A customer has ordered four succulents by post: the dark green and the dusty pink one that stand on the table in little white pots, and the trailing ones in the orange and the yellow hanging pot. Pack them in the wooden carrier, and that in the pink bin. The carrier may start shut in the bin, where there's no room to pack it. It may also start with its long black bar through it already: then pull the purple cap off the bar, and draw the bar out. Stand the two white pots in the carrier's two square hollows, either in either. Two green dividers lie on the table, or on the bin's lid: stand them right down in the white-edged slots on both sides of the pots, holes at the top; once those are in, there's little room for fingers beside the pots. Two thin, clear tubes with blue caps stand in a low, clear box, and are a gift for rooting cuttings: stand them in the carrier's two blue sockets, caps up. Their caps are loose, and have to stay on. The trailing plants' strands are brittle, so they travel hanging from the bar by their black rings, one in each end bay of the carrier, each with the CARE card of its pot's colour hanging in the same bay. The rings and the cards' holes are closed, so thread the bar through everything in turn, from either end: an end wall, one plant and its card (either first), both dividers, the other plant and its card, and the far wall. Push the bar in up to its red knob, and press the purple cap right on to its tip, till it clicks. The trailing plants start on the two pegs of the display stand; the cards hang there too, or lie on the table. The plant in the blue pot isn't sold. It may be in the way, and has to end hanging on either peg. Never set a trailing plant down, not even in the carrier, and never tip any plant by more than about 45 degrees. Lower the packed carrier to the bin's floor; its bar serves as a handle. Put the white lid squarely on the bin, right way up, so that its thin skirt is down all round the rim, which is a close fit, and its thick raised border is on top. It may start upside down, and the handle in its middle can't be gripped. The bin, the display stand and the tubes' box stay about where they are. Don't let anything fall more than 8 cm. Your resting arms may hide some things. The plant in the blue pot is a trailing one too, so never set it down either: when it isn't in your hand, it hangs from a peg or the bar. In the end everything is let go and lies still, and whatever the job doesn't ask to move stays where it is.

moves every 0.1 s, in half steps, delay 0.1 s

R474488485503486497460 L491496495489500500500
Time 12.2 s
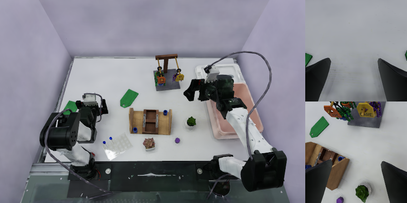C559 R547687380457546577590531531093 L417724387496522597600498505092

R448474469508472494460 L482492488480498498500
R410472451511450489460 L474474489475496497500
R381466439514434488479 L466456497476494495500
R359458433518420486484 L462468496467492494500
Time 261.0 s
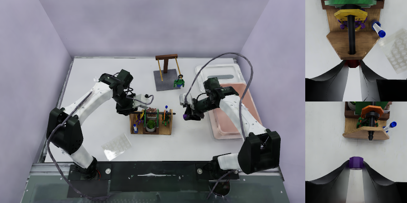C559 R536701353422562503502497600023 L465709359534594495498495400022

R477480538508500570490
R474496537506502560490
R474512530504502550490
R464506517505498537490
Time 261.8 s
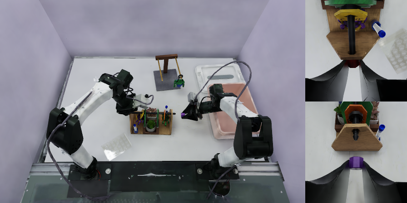C559 R534709359407536507508501600023 L465709359534594495498495400022

R476468499503496518490
R477470497502496516490
R478470494501494517490
R480472493502494516490
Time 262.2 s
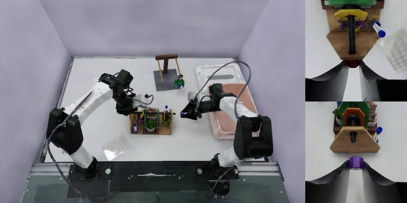C559 R533709360407535507508500600023 L465709359534594495498495400022

R485476495501496513490
R490482498502498510490
R495488498
R500496500
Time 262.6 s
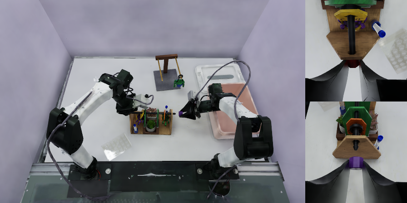C559 R531705359404529506506500600023 L465709359534594495498495400022

R502502499
R502506499
R502506499
R503506501
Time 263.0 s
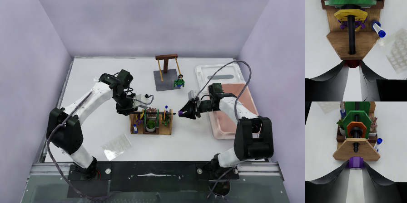C559 R531705359404528506506500600023 L465709359534594495498495400022

R503504501
R503504501
R503504501
R503504501
R503504501
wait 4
R496504500
R489504500
R487502501
R486500502500502496490
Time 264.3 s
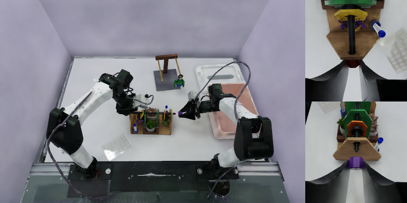C559 R530706358404528505506501600023 L465709359534594495498495400022

R491496504
R495496504
R498494505
R499496503
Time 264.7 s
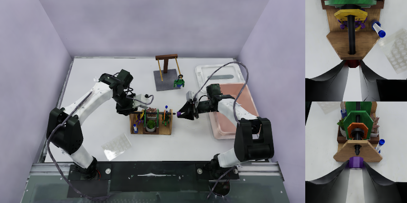C559 R529706359404528506506501600023 L465709359534594495498495400022

R499496503
R498496501
R498496501
hold
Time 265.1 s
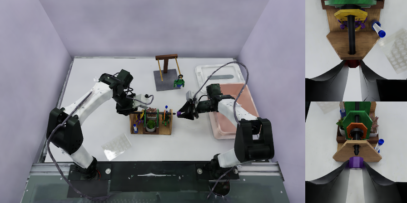C559 R529705359405529506507500600023 L465709359534594495498495400022

hold
hold
hold
R493500503
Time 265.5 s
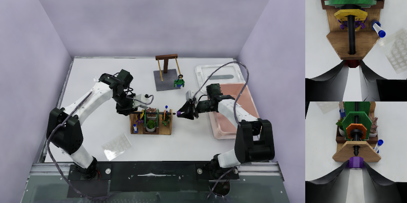C559 R529705359405530507507500600023 L465709359534594495498495400022

R485498506
R487498505
R485498506
R484498504
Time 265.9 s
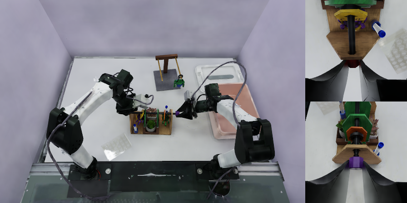C559 R527705359405530506506500600023 L465709359534594495498495400022

R479498502 L504500500
R476496504 L509500501
R476496506 L512500502
R476498504 L515500500
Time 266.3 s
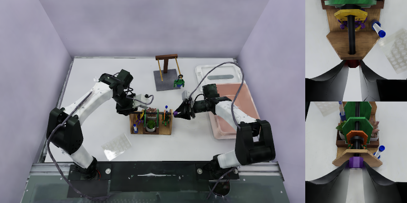C559 R524705359405530506507501600023 L465709359534594495498495400022

R482498503 L515500500
R488500503 L516500502
R487500501 L516498502
R494500502503496503490 L512500502
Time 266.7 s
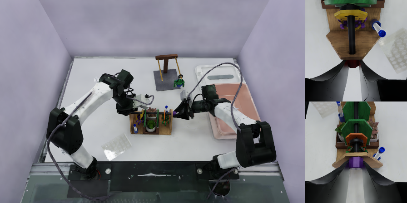C559 R523706359405530508509502600023 L465710359533594495498495400022

R499500503505496502490 L506498504
R506500504505496502490 L502500504
R508500503503496503490 L500500504
R508498503 L500500504
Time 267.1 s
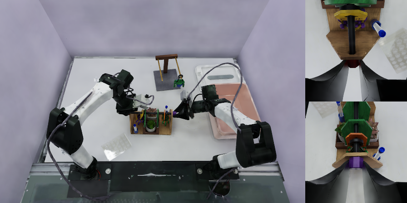C559 R523706359405530508508501600023 L465710359533594495498495400022

R504498500 L500500504
R504500500
R504500500
R503500503
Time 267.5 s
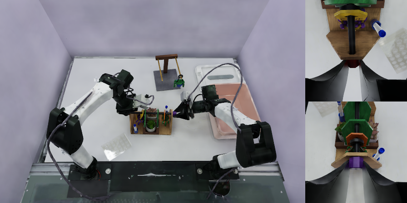C559 R523706359405530507507499600023 L465710359533594495498495400022

R503498501
hold
hold
hold
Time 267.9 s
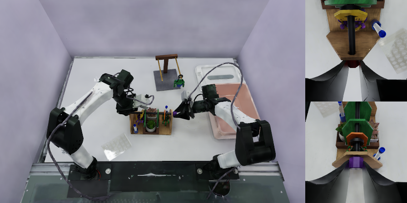C559 R524706359405529506506501600023 L465710359533594495498495400022

hold
hold
R494500502 L506498500
R487500501 L512498497
R487500501 L512498497
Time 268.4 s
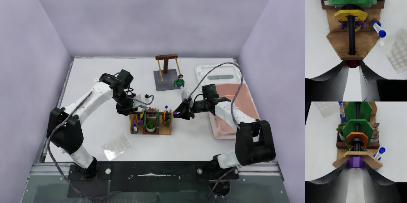C559 R524705359404529506506501600023 L465710359533594494498495400022

R484500502 L513498501
R482502503 L517498499
R482502503 L517498499
R484502502506498500490 L517496499
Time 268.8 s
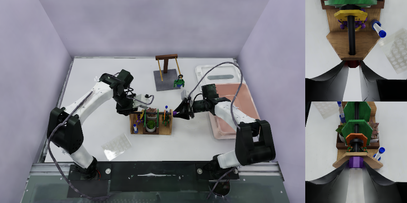C559 R523705359405529507508504600023 L465710359533594494498494400022

R485500500509496501490 L517498499
R485500500509496501490 L517496499
R485500500509496501490 L517498499
R485500500509496501490 L517496499
R485500500509496501490 L518496501
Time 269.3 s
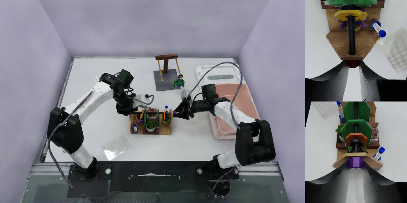C559 R523705359405530507508504600023 L465710359533594494498494400022

R485500500509496501490 L518498501
R492500501509496501490 L512498502
R497500503509498501490 L507498501
R503500503509498501490 L502498504
R503500503509498501490 L502498504
R501500502509498501490 L503498503
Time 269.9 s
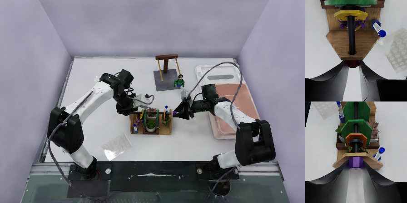C559 R523705359405529507508503600023 L465710359532594494498494400022

R501500502506498500490 L503498503
L503498503
L503498503
L503498503
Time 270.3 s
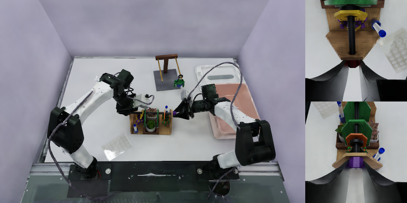C559 R523705359405529506507502600023 L465710359532594494498494400022

L503498503
L503498503
L503498503
R501500502502500499522 L503498503503500497524
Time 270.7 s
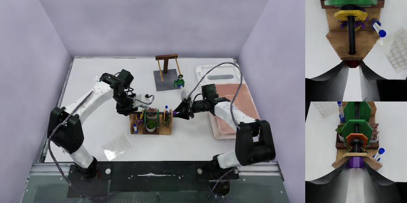C559 R523705359405529506507501600023 L465710359532594494498494400022

R501500502502500499522 L503498503503500497524
R501500502502500499521 L503498503503500497523
L492500501
L487500501
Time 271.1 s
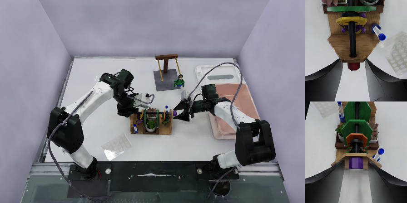C559 R523705359405529506506500600044 L467710360536593494497495400045

L488500498
L489498500
L489498500
L489498500
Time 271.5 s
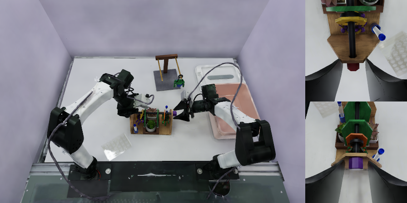C559 R523705359405529506506500600044 L467710360536593494497495400045

L489498500
L491500499
L493500499
L497502497
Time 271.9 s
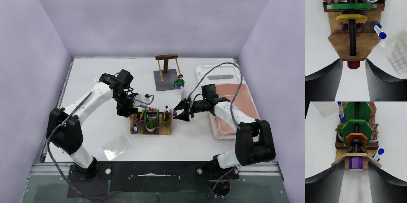C559 R523705359405529506506500600044 L466709360535594495497496400045

hold
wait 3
R503488497 L490480496
R508478494 L480460493496500500500
R513472495 L466446501499496498500
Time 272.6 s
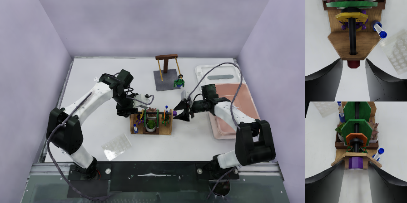C559 R523705359405530506506501600044 L465709359533594494498494400045

R515466494 L458436513505494496500
R517466495 L430464525507482495500
R517468493 L408494529505472496500
R516468491 L393514534503464497500
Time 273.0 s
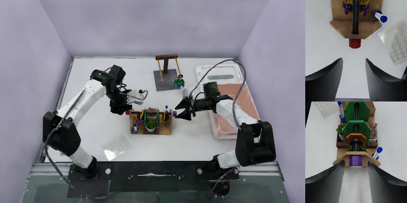C559 R525702359405531506507501600044 L455703362534594500508497400045

R514466492502500499500 L389526531501460497500
R499454492499502492500 L402524534503464497500
R485442489493504483500 L411522537505468496500
R459434495492506471500 L422522537505472496500
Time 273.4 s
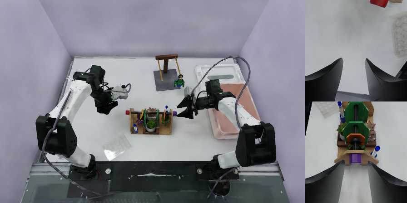C559 R527698360406533507508501600044 L438707363533594504529494405045

R438434497488508462500 L430524535503474497500
R424456499490508454500 L442520533503478497500
R423480502491510452500 L450518530503482497500
R426514505488512451500 L460516523503486497500
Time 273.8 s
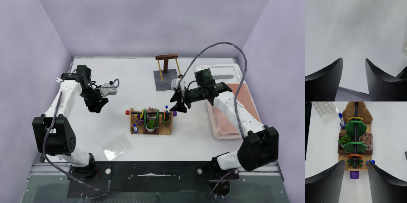C559 R515685360412546506505497600044 L426708366532594510544495410045

R431534507489512453500 L467514520503490497500
R440546506492512456500 L481512517501494497500
R444550506496510460500 L491512515
R448554506499508466500 L497512514
